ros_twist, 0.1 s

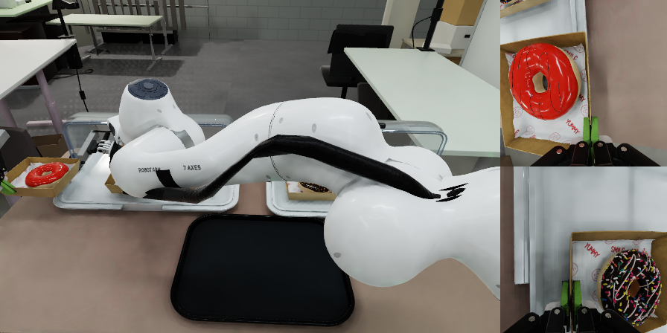R 540 303 40, 26 37 -89, 96 0 29, 4. L 462 551 94, 28 -28 -92, -96 1 -29, 3. Camera -83 -5 546, 82 1 -57, 2 -100 1

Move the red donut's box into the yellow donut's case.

right_twist: {linear: {x: 0.002, y: 0.001, z: 0.005}, angular: {x: 0.00, y: -0.06, z: -0.06}}
right_gripper: {position: 0.023}
left_twist: {linear: {x: 0.000, y: 0.000, z: 0.000}, angular: {x: 0.00, y: 0.00, z: 0.00}}
left_gripper: {position: 0.000}
